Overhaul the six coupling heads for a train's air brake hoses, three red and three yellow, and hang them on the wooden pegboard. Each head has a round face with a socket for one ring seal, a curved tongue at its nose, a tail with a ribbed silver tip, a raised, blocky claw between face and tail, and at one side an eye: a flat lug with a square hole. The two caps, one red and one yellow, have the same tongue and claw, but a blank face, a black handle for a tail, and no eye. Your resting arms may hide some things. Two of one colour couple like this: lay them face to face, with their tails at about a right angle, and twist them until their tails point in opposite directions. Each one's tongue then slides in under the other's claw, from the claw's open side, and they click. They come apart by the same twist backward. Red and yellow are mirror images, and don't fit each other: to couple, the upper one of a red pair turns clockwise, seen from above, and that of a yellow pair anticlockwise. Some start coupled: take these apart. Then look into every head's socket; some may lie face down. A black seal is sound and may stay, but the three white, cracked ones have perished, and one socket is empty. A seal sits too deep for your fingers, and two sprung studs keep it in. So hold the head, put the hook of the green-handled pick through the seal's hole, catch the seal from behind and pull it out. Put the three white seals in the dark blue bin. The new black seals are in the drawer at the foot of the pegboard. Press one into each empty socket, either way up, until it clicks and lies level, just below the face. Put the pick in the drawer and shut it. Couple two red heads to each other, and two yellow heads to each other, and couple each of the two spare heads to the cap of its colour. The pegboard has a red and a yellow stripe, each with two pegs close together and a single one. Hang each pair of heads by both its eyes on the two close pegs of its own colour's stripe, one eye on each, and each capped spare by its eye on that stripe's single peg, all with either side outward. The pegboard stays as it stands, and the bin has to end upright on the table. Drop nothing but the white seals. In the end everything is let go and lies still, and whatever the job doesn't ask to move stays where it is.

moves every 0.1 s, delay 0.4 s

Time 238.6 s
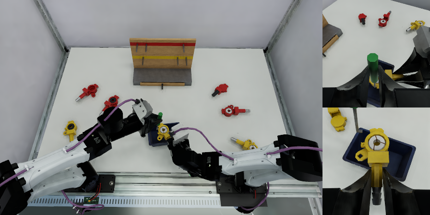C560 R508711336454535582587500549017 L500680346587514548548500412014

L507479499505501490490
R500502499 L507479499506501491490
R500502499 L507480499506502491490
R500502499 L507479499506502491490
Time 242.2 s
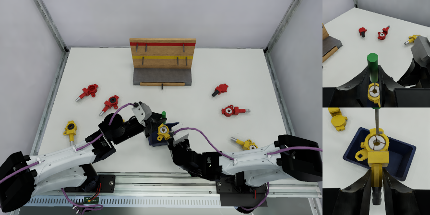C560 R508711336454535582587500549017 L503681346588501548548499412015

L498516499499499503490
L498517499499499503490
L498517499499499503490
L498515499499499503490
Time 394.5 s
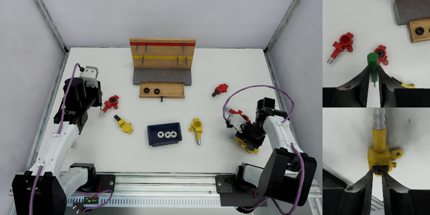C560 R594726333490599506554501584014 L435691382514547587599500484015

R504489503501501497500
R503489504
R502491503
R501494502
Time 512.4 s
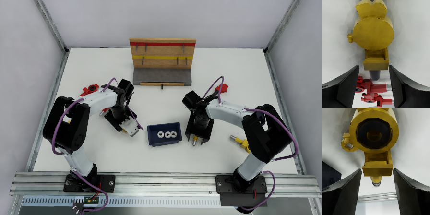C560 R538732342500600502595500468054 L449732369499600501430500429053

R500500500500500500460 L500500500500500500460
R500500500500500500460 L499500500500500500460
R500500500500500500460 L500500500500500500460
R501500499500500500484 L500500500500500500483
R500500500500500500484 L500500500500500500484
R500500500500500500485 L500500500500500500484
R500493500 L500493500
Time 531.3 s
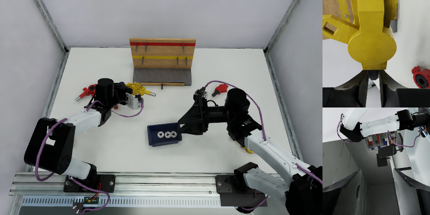C560 R514667330400507499507599488054 L458707402537548579491587451017

L492501520500485504490
L493498518502489503490
L496497516502493502490
L498497515502495502490
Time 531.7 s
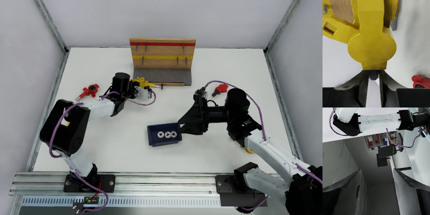C560 R514667330400507499507599488054 L458712410518555582494584445017

L500496515502496501490
L500494515503497501490
L500494516504498501490
L499494514503499501490
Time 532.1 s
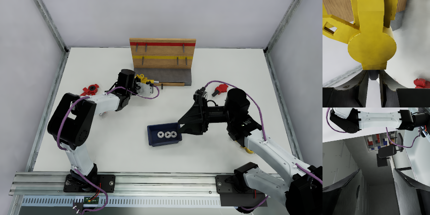C560 R514667330400507499507599488054 L457714414507557582497582443017

L499494512503499501490
L499492510504499501490
L499492509504499500490
L499493508504499501490
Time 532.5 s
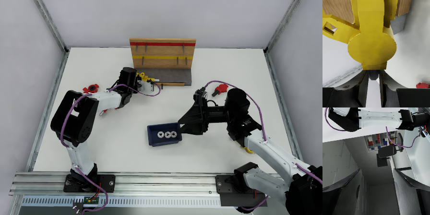C560 R514667330400507499507599488054 L457715416506557582498582443017

L498493508504499501490
L499492508504499500490
L499492507504500500490
L500492506503500500490
L501494504
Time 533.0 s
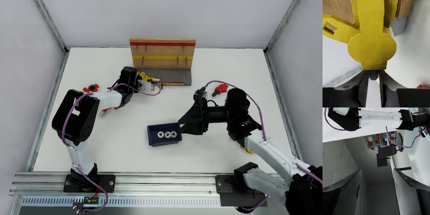C560 R514667330400507499507599488054 L457715417505557582498582443017

L500497502
hold
hold
L500502499
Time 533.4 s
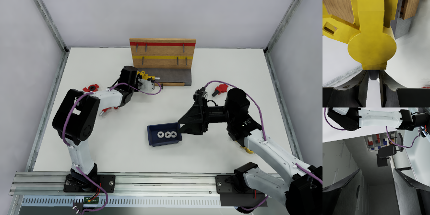C560 R514667330400507499507599487054 L458713418505556583498583444017

L500502499
L500502499
L500502499
hold
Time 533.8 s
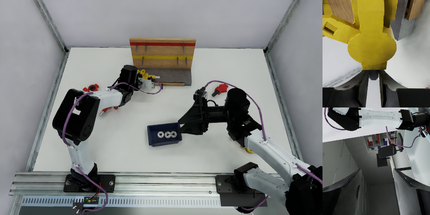C560 R514666330400507500507599488054 L458713419505555584498584445017

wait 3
L499500500
L499498502
L498495506499498500490
L498492511498497499490
L497490514497497499490
L494491513497496499490
L492498509496496499490
L493504506495496499490
L494508504495497499490
L495508504496498499490
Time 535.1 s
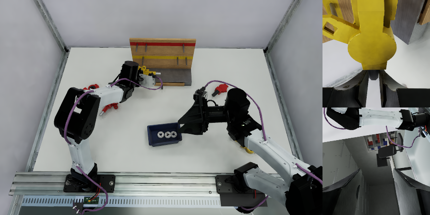C560 R514666330400507500507599488054 L459708424504554584499584446017

L495506503497498499490
L496504502
L497502501
L497501500
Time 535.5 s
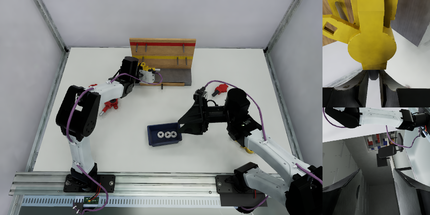C560 R514666330400507499507599488054 L458709426503556583499583444017

L497501500
L497501500
L498501500
hold
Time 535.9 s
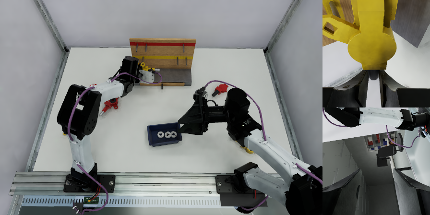C560 R514666331400507500507599488054 L458710427502556583499583444017

hold
hold
hold
hold
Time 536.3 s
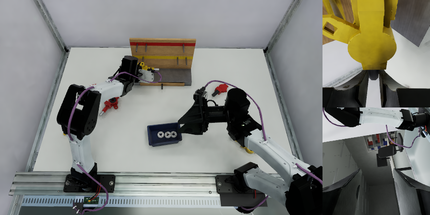C560 R514666331400507500507599488054 L457709427502557582501582443017

hold
L500501501
L501502501
L501505500
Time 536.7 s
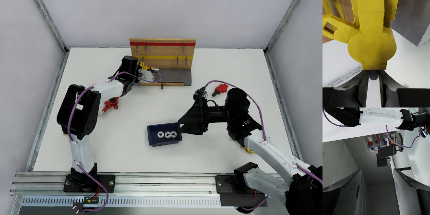C560 R514666331400507500507599488054 L457710427501557582501582443017

L501506500
L501505501
L501505501
L501502501502501499490
L501500501
hold
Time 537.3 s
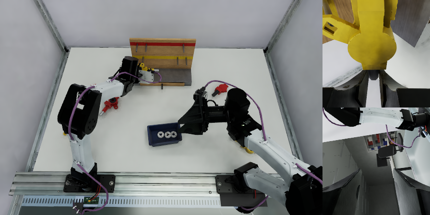C560 R514666331400507500507599488054 L457712427501558581501581442017

hold
hold
hold
hold
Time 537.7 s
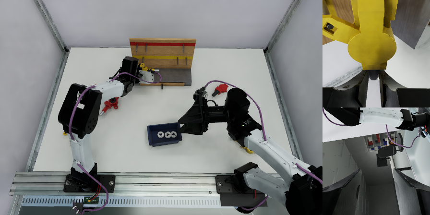C560 R514666331400507500507599488054 L457712427502558582501582442017

hold
L499502498
L499502498
L499502498
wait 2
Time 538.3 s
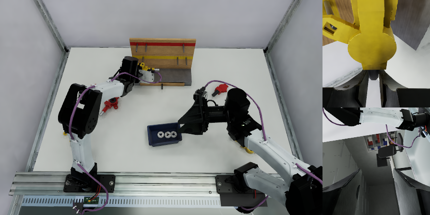C560 R514666331400507500507599488054 L457711427502557582502582443017

hold
L500501499
L500503498
L500501499
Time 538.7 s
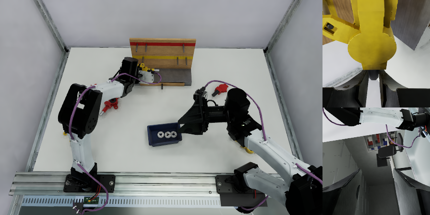C560 R514666331400507500507599488054 L457712427502557582502582443017

L500499499
hold
hold
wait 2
L500500499
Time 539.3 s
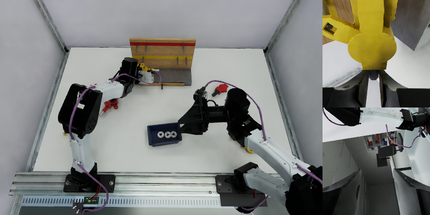C560 R514666331400507500507599488054 L457712427503556583501583444017

L500501500
L500502501
L500503502
L500502503
L500501504
L500500504
L500499504
L500499504
L500499504
L500499504
L500499504
L500499504
L501500503
L501501502
hold
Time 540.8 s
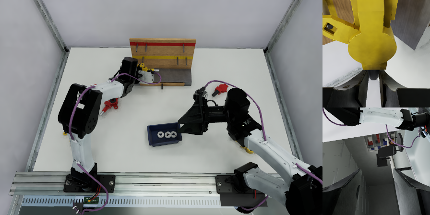C560 R514666331400507500507599488054 L457712427502557582501582443017

hold
hold
hold
L500500502
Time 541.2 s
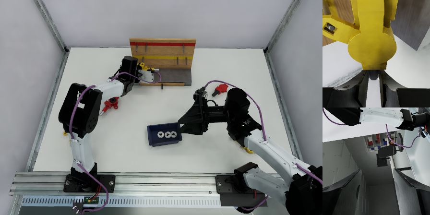C560 R514666331400507500507599488054 L457712428502557582501582443017

L500500502
L501501504502500498490
L501503505504499497490
L502505506508497494490
L503506505511496492490
L504507504513495489490
L504508502514494488490
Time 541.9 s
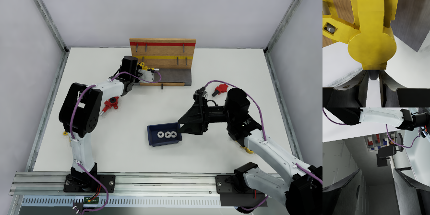C560 R514666331400507500507599488054 L457712429503557582501582443017

L505508502514494487490
L505508502514494487490
L504507502514494487490
L504507502514494487490
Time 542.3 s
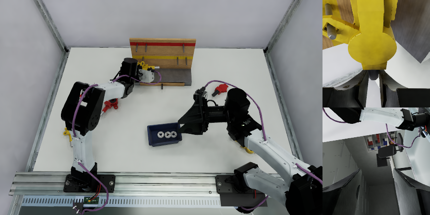C560 R514666331400507500507599488054 L458714431504548587509587451017

L504507501514494487490
L505507501515494487490
L504507500514495487490
L504506500513495488490
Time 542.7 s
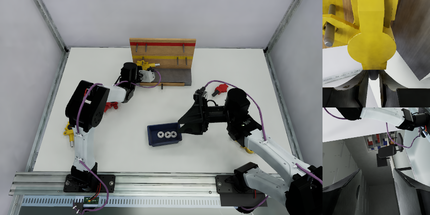C560 R514666331400507500507599488054 L459716434506537593520591463017

L503505498509496490490
L502503498506496492490
L500502496504497495490
L499502495502497496490
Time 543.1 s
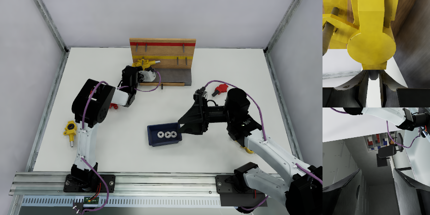C560 R514666331400507500507599488054 L460718437506524597531592475017

L499501495502497497529
L499501495501497497529
L499501495501497497527
L500505494
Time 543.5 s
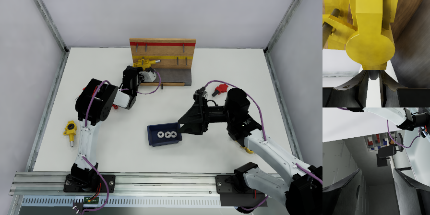C560 R514666331400507500507599488054 L461719438507520598534592479017

L502507494
L503508495
L503507496
L503505493
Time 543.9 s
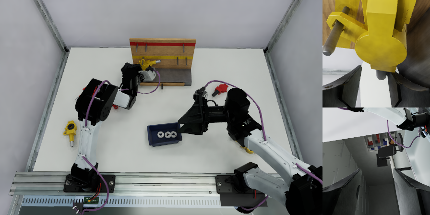C560 R514666331400507500507599488054 L460717438504516599537591483045

L502504490
L502503483
L502501477497502502500
L502499473497502502500
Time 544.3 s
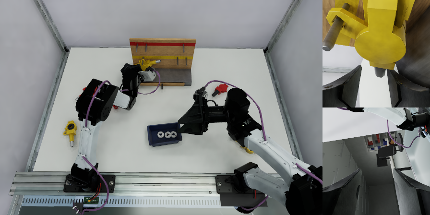C560 R514666331400507500507599488054 L460718437503516599539591484045

L503495475498502501500
L503491480
L502488484
L502488490
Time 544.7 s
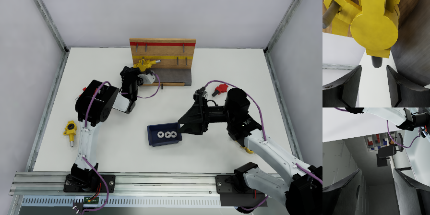C560 R514666331400507500507599488054 L459719431503517598537591483044

L502487492
L502486493
L501486492
L501485492
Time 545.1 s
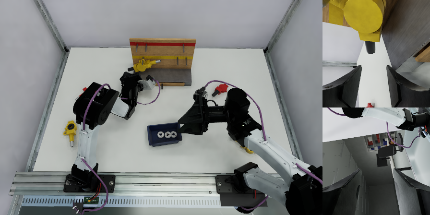C560 R514666331400507500507599488054 L459720425503519598537591481045

L500481493503500499500
L500479496504500498500
L500479499504500498500
L500479502504499498500
